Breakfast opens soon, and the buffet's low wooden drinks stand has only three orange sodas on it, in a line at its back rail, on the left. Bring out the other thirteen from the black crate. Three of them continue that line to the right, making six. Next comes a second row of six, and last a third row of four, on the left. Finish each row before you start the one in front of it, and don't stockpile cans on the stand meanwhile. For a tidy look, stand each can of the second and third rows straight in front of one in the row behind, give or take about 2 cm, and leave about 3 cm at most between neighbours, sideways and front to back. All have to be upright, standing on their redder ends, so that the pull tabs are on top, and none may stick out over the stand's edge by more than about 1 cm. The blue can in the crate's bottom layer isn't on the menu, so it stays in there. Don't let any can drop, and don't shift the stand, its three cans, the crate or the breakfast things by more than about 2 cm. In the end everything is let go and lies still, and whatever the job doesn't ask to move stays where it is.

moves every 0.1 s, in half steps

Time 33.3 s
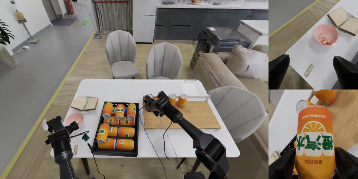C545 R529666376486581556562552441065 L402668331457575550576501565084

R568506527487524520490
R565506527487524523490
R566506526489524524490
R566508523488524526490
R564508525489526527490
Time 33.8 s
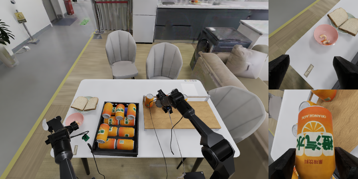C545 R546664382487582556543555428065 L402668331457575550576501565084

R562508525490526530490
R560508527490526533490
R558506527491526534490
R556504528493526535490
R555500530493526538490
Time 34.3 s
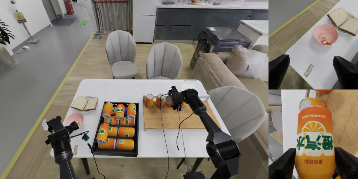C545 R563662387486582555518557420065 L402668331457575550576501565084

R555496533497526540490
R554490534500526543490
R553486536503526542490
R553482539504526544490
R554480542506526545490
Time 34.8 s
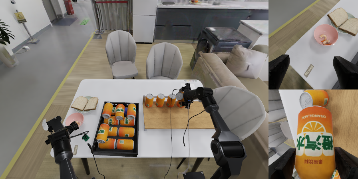C545 R580659391483579559491558419065 L402668331457575550576501565084

R554480542507526546490
R553484543508526549490
R554484544509526550490
R554486547511526554490
R558486550513526555490
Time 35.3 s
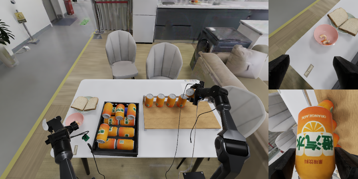C545 R596656396478573565462555426065 L402668331457575550576501565084

R558494550510524559490
R556498548511524561490
R554508547509524563490
R553514546508524565490
R549524548507522563490
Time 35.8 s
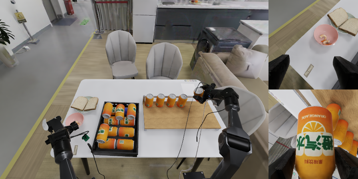C545 R612660401472566570436542436065 L402668331457575550576501565084

R546528548505522565490
R535536550505516562490
R525540550503512561490
R508544552500504556490
R492546549496500550490
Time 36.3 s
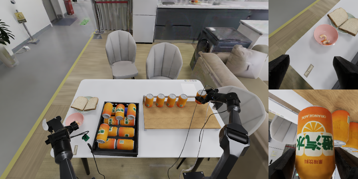C545 R622674409466562570421522442065 L402668331457575550576501565084

R477544540496494545490
R465536531497490540490
R460518525502490537490
R457506520503490535490
R455496516504490534490
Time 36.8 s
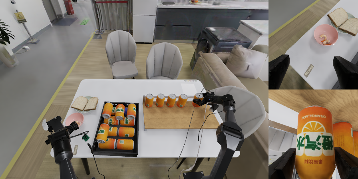C545 R623687413460565565421512439065 L402668331457575550576501565084

R453490514505490532490
R455486513505490532490
R456480511507492531490
R455478508507492531490
R457478507507494531490
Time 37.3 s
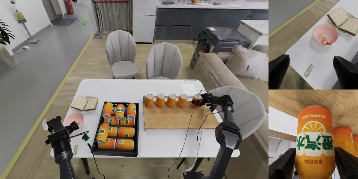C545 R622691414457565563422509438065 L402668331457575550576501565084

R457480507507492531490
R455482508507492531490
R457478507508492529490
R457472507508494529490
R457472507508494529490
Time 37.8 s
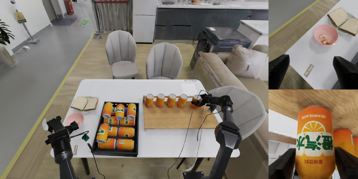C545 R622693414457566562423509437065 L402668331457575550576501565084

R457472507508494529490
R457472507508494529490
R457472507508494529490
R461472505508496529490
R469472507507498523490
R477474507508500519490
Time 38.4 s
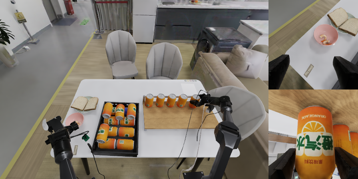C545 R619692415451561562424504436065 L402668331457575550576501565084

R485476506506500515490
R491482505504500511490
R495486504502500507490
R499492502
R500494503
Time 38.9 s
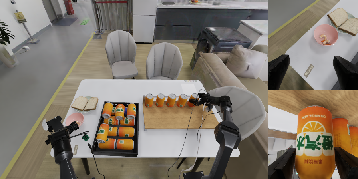C545 R617690415448558563424501435065 L402668331457575550576501565084

R502496501
hold
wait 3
R503512500
R503522502
R503526502
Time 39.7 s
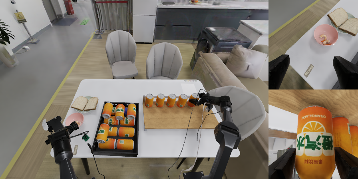C545 R617690415447557563424501435065 L402668331457575550576501565084

R504528501
R503522500500500500519
R503514500501502498519
R504508501501502498515
R507518498
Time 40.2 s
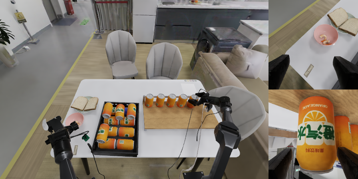C545 R616689416446555564424502435082 L402668331457575550576501565084

R506528495494502498500
R506530495494502498500
R505526496
R515502484498502496500
R524476473501504496500
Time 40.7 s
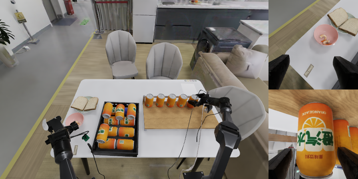C545 R617691415447556564423501436082 L402668331457575550576501565084

R521448473506504492500
R512426481510506487500
R485422493513500483500
R465428503516496479500
R443446512515486474500
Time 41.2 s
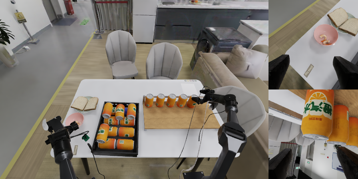C545 R617676412453555569424515437082 L402668331457575550576501565084

R429462516516478469500
R419476516516472467500
R417478516518470463500
R419484513517470462494
R420488509515468464494
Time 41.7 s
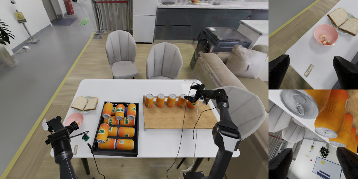C545 R600672414450558564444535425079 L402668331457575550576501565084

R419496503514468465500
R418502498512468469500
R419506490509466469500
R420512486508466471500
R421516482508466471500
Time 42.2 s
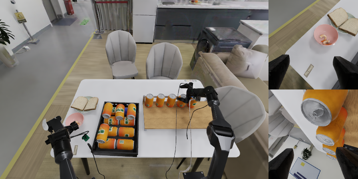C545 R583673412447564556471548417077 L402668331457575550576501565084

R420516479506466472500
R420520476506466472500
R422524473506466472500
R422524473506464472500
R422524473506464472500
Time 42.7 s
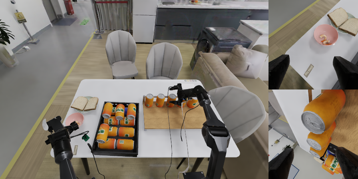C545 R566675406445570546500555416077 L402668331457575550576501565084

R422522473509462472500
R421520474512462471500
R423518476514462473500
R424516477514462473500
R423516478515462474500
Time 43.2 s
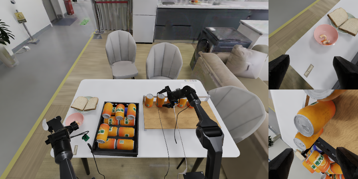C545 R549678400445576536531558425077 L402668331457575550576501565084

R423514481518460473500
R422518483518460473500
R424522484518460473500
R424526484518462476500
R424526484518462476500
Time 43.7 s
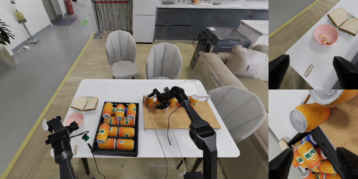C545 R532680394446579528558560444077 L402668331457575550576501565084

R424524484520464478500
R424522484520464478500
R425522482522464479500
R425522482522464479500
R453518492518476483500
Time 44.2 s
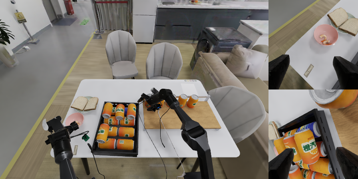C545 R516683388447582523575558468077 L402668331457575550576501565084

R458516493517478485500
R461514495517480485500
R462514496515482487500
R465514496515484487500
R470512497514486488500
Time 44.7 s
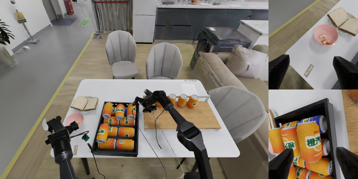C545 R508685385449583521582555482077 L402668331457575550576501565084

R476510499515488491500
R480508502513490493500
R488506506512494491500
R488506509512494491500
R488506509512494491500
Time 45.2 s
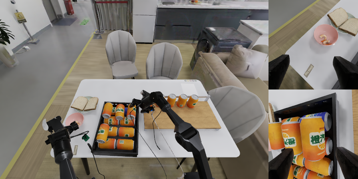C545 R504686383449584520584553489077 L402668331457575550576501565084

R485506506512494494500
R486508505512494494500
R488506506511494493500
R493506509509498495500
R497504513509500495500
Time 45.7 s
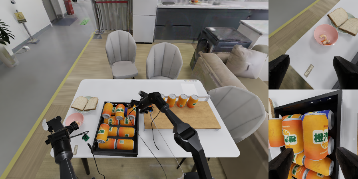C545 R502686382449584519585553494077 L402668331457575550576501565084

R500504513509500495500
R502504514509500495500
R500504513509500495500
R499502512508500496500
R497498510506502499500
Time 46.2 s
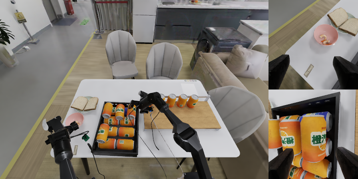C545 R503687382452585520586550495077 L402668331457575550576501565084

R497496508
R498496506
R499498504
hold
hold
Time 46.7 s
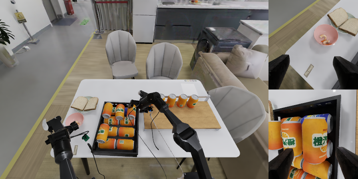C545 R502687383451585522586551495077 L402668331457575550576501565084

hold
R489516504
R477532507
R472544506498498499500
R474546505
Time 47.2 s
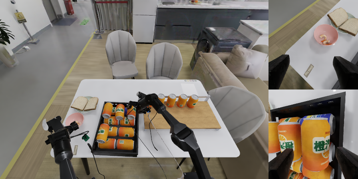C545 R499692384452585521586550495077 L402668331457575550576501565084

R479536504496498499500
R482528504
R486520502
R490518497
R491514498
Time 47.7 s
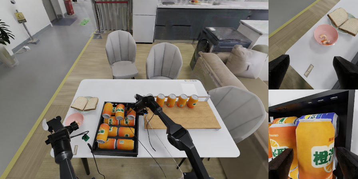C545 R496699385452585520586550495077 L402668331457575550576501565084

R491510498
R493504499
R494500501
R497496500
R500494500
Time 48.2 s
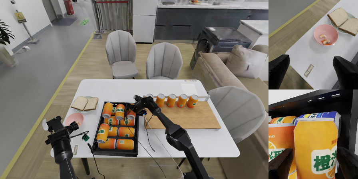C545 R494701385452585520586550495077 L402668331457575550576501565084

R501494498
R501494498
R501494498
R501496498500498500460
R501496498500498500460
R501494498500498500460
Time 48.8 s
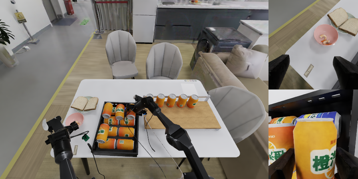C545 R494701385452585520586550495065 L402668331457575550576501565084

R500496497500498500460
R500496497500498500460
R504480498502498501490
R507462498503500502490
R511446496505500504490
R517428498508502506490
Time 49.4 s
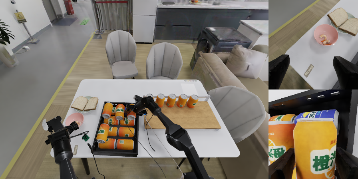C545 R495701384453586518587549495065 L402668331457575550576501565084

R519410502511504509490
R521400506514504511490
R524402508514506511490
R525408507513506510490
R518432506511504509490
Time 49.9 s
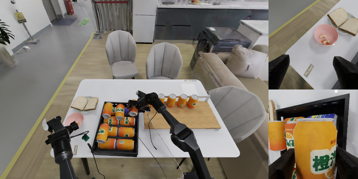C545 R498686384450583523585552496065 L402668331457575550576501565084

R511454506508504506490
R505470506506502505490
R501476508506502505490
R501476508506502505490
R501476508506502505490
R501478508506502505490
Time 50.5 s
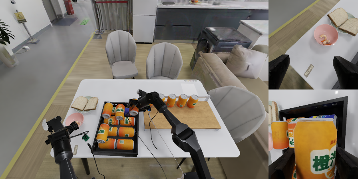C545 R499684383450583524585553497065 L402668331457575550576501565084

R502480507505502504490
R499486507
R499492504
R498494503
R498496503
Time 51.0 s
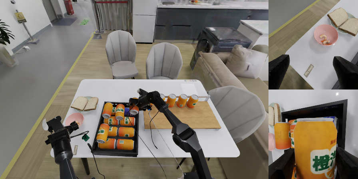C545 R500682384449582526584554497065 L402668331457575550576501565084

R498498503
hold
R500504500
R500506500
R500506500
R500504500
R500504500
R500504500
hold
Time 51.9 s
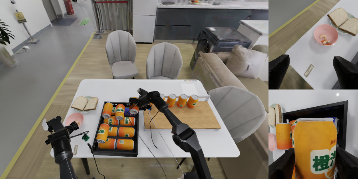C545 R499681385449582527584554497065 L402668331457575550576501565084

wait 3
R516484512503506502490
R532470525509510505490
R547456537514516505490
R557442541518518506490
R561436542519518505490
R562438541520518503490
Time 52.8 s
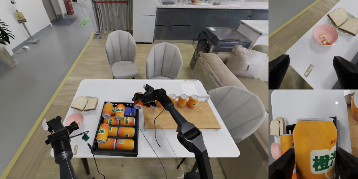C545 R509674392449577538582557493065 L402668331457575550576501565084

R565442537520518503490
R566444536520518503490
R567446537520518503490
R569446538522518502490
R572448538522518502490
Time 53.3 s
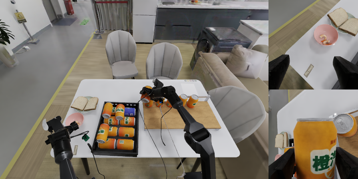C545 R522664399453572552579560489065 L402668331457575550576501565084

R573450536523518500490
R574452535523520500490
R577452534524520498490
R578454533522520497490
R581456532524520496490
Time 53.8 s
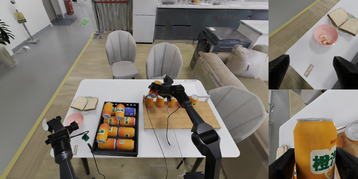C545 R537657404460565565578561486065 L402668331457575550576501565084

R584460532524520496490
R585462533525520494490
R587466532525520494490
R587468532525520491490
R588470530525520491490
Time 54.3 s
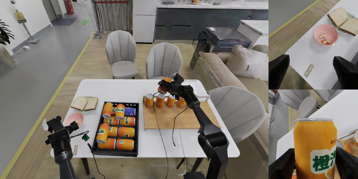C545 R553653409471559575577561482065 L402668331457575550576501565084

R589472529523520490490
R590476527524520488490
R590480527524518488490
R590482527524518486490
R590484527523518483490
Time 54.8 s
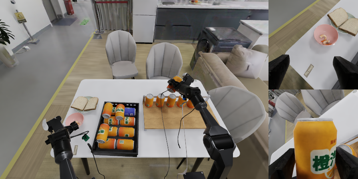C545 R571653413484553583578559477065 L402668331457575550576501565084

R590484524525516481490
R590484524523516483490
R590484521525516481490
R591484520524514478490
R589480519526512477490
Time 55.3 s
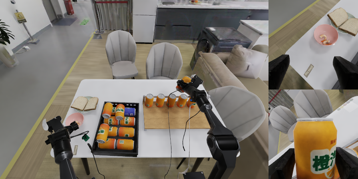C545 R589655415499547588580554472065 L402668331457575550576501565084

R588478517526512477490
R587472515528510474490
R586468513528510474490
R587462512529508472490
R583458511530506470490
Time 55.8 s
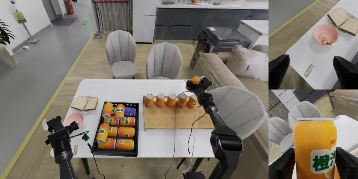C545 R607655417512537592583547470065 L402668331457575550576501565084

R581456510530504468490
R579456508531502466490
R578458507532500462490
R578464507532496459490
R575476508530492455490
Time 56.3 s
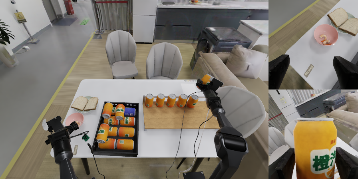C545 R626649417521518596590535474065 L402668331457575550576501565084

R571486507529488456490
R559508505524480456490
R550526504521476456490
R533546503517472462490
R519560502513470470490
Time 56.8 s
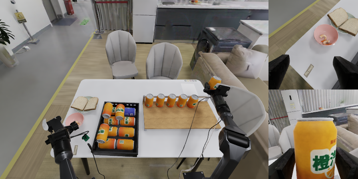C545 R641656417513503599598512487065 L402668331457575550576501565084

R508568503509472479490
R502570501506474482490
R498568503507478488490
R498568503507480491490
R496568505508484496490
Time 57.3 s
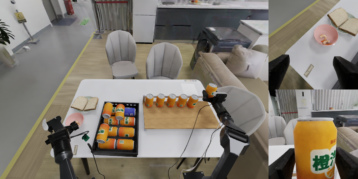C545 R643674418498502600600502502065 L402668331457575550576501565084

R496568505508488496490
R497560508510490497490
R498548506511494499490
R499528504512496501490
R502512504512498501490
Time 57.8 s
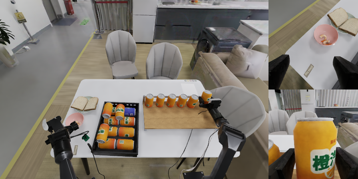C545 R642691418494505600600500506065 L402668331457575550576501565084

R500500503513498503490
R500496503514498501490
R500492503514498501490
R500486503514498501490
R499484502513498503490
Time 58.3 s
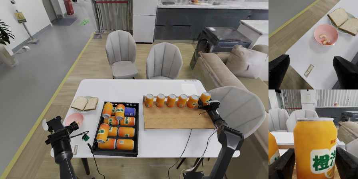C545 R642696419493504600600500507065 L402668331457575550576501565084

R499484502513500503490
R499484502513500503490
R499488502513498503490
R496484502513498503490
R494478501512498501490
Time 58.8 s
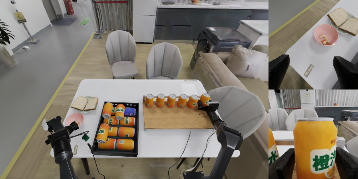C545 R643699419494504600600501506065 L402668331457575550576501565084

R496472502513498500490
R493470502513498500490
R494470501513498503490
R494470501513498503490
R493474502512498501490
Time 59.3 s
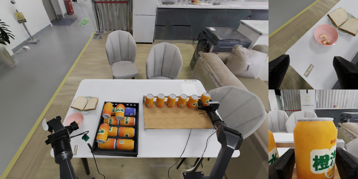C545 R643697419494501600600501506065 L402668331457575550576501565084

R496482502507498501490
R496490502
R497496500
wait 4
R496504499
R491508498
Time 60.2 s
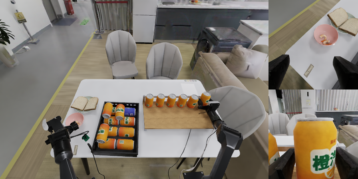C545 R642695419493498600600500507065 L402668331457575550576501565084

R490516497
R490524497
R492528497
R497532498
R500526497496500502514
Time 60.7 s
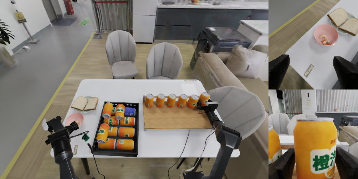C545 R640697419493497600600500507066 L402668331457575550576501565084

R500520497496500502508
R500514497497500500505
R501526496493502502500
R502538497489502501500
R502542497487502500500
